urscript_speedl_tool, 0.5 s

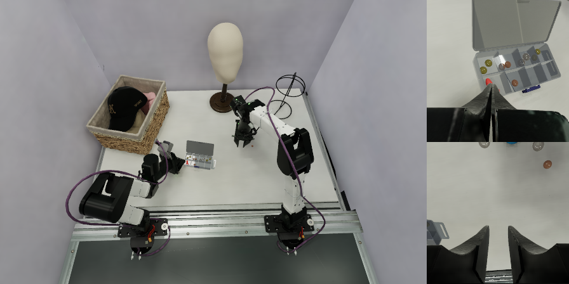R 131 864 524, 0 99 14, 99 2 -16, 23. L -145 905 456, 57 32 76, 81 -36 -46, 0. Camera 945, 0 85 53, 100 0 0

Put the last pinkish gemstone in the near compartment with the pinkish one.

speedl(in_tool([0.050, 0.094, 0.106, -0.03, -0.08, -0.17]), a=5) # right
rq_move(193) # right
speedl(in_tool([0.000, -0.001, 0.001, 0.00, 0.00, 0.00]), a=5) # left
rq_move(255) # left
